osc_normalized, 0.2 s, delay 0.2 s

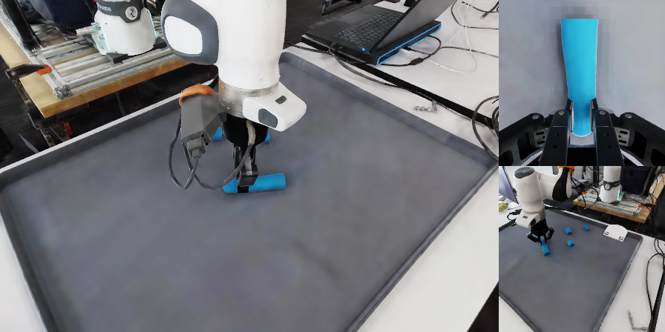R 615 -92 19, 3 -10 -99, 84 -54 8, 19. Camera 926 -347 478, -53 46 -71, 65 76 1

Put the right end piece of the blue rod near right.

[-0.003, 0.001, 0.011, -0.145, -0.141, 0.029, 1.00]
